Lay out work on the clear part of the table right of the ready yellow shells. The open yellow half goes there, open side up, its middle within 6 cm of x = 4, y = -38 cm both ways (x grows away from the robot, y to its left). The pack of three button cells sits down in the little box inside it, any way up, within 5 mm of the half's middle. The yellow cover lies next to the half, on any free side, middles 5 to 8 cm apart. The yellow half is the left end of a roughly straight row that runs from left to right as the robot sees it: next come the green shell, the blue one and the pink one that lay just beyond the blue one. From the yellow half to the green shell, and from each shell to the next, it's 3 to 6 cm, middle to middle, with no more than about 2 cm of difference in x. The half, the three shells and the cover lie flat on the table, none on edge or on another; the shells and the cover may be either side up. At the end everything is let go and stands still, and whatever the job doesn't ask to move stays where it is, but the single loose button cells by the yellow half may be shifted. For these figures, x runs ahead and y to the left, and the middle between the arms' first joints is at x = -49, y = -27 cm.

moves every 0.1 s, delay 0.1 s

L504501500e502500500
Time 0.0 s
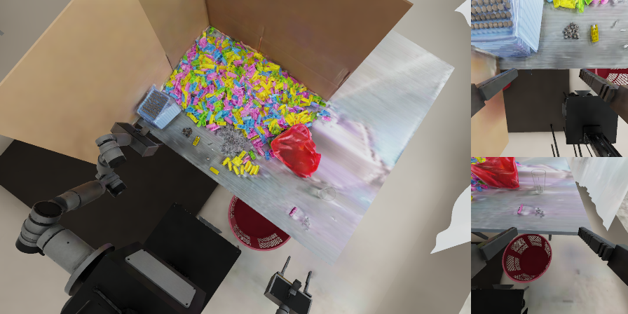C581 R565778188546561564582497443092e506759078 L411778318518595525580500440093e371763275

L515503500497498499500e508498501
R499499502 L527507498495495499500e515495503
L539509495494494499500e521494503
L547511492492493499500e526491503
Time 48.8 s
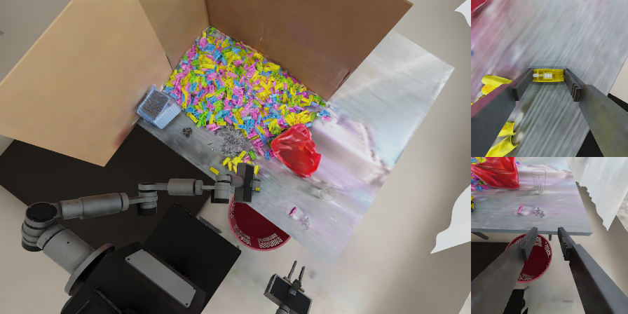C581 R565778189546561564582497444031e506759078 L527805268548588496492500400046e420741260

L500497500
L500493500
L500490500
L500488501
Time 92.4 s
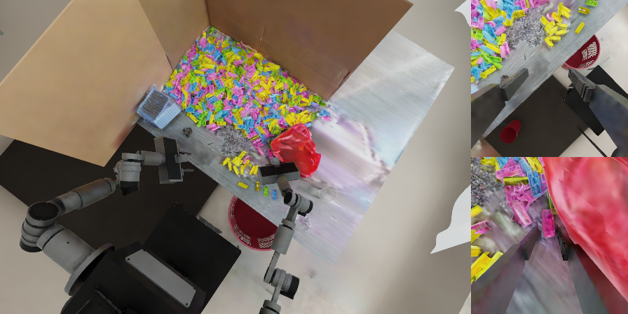C581 R541804303490578561599500516028e533746186 L455764289540591508518500402060e392753279

R500502501
R500502501
R500503499
R499503499
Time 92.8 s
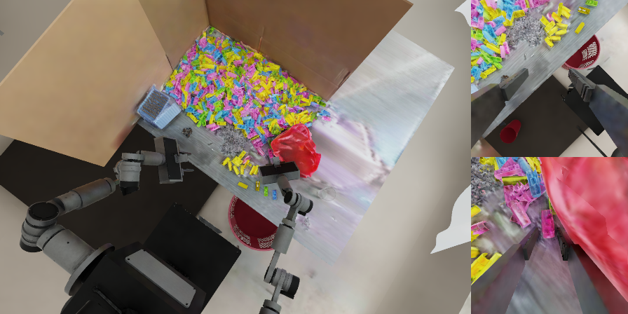C581 R541804303490578561599500516028e533745186 L455764289540591508518500402060e392753279

R500500500
R500500500
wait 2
R500500500500500500480
R500500500500500500480
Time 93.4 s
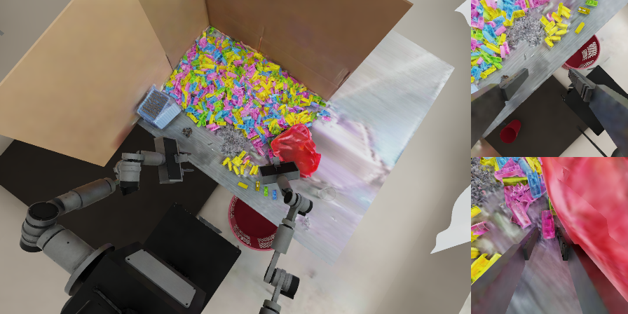C581 R541804303490578562599500516024e533746186 L455764289540591508518500402060e392753279

R500501500500500500489
R500500500500500500492
R500500500500500500492
R500501500500500500492
R500497498
R500493496
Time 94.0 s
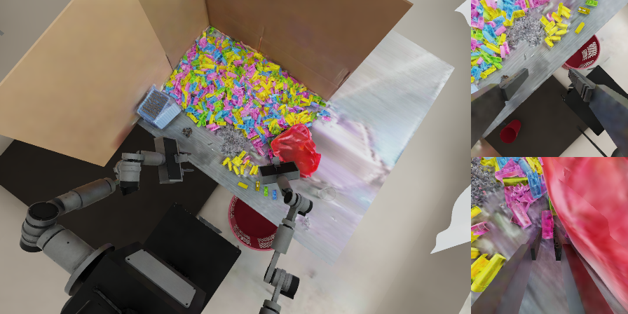C581 R540804303490578562599500516017e533746186 L455764289540591508518500402060e392753279

R501491493
R502488492
R503483484500503500490
R503479477500505500490
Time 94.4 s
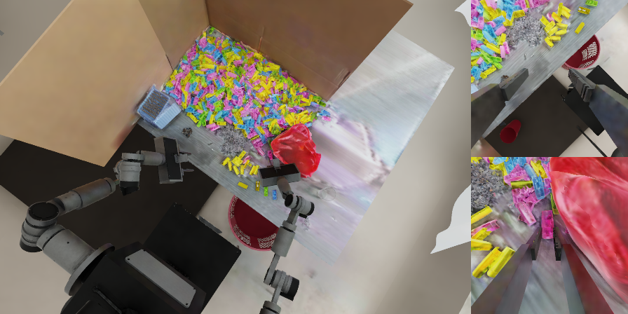C581 R540799300490578562599501515017e534749183 L455764289540591508518500402060e392753279

R503479475500506500490
R503479475500506500490
R502489486
R501498497
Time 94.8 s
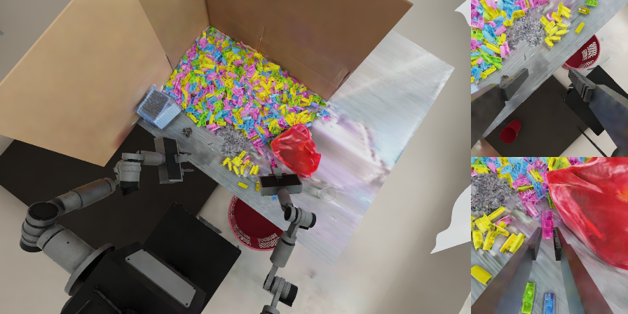C581 R541791290495578562600501507017e534755177 L455764289540591508518500402060e392753279

hold
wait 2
R501500496e499503497
R502504483501500501490e497511487
R506508466501500503490e494521474
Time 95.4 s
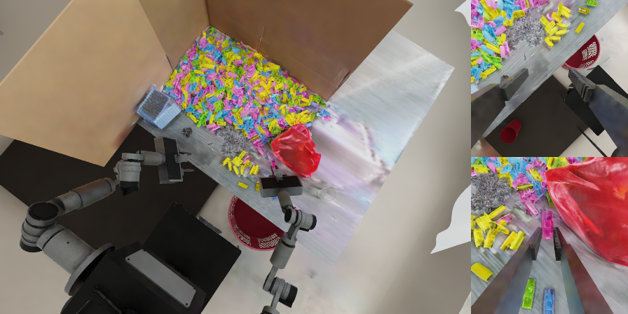C581 R542791288495578562600501507017e533757174 L455764289540591508518500402060e392753279

R511511451e492525464
R515512441e490527457
R517513436e488524455
R518511437499502499490e488520456
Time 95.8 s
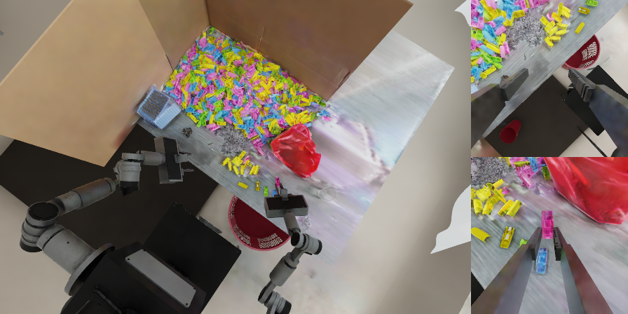C581 R548795266493577563600503507017e530766160 L455764289540591508518500402060e392753279

R514509448499502498490e490514464
R508505467e494508477
R503502487e498503491
R501500498
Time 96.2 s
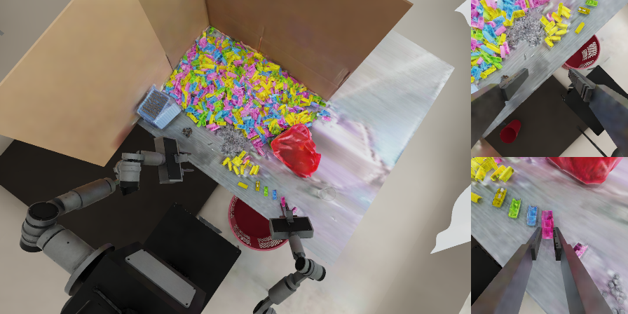C581 R553798247496578562600501505016e526772147 L455764289540591508518500402060e392753279

hold
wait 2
R499506500500503499490
R497512501500505499490
R496513501500505500490
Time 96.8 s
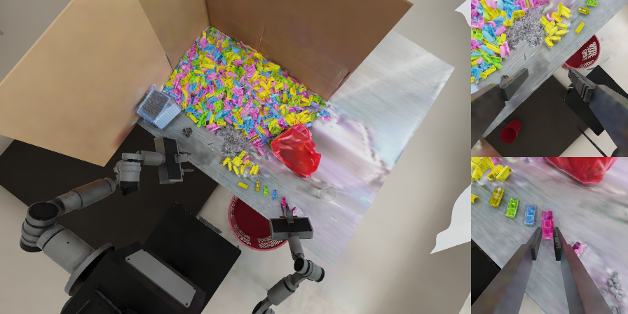C581 R553799247498578563600500502016e525772146 L455764289540591508518500402060e392753279

R498511500500503500490
R498511500
R499507500
R500504500
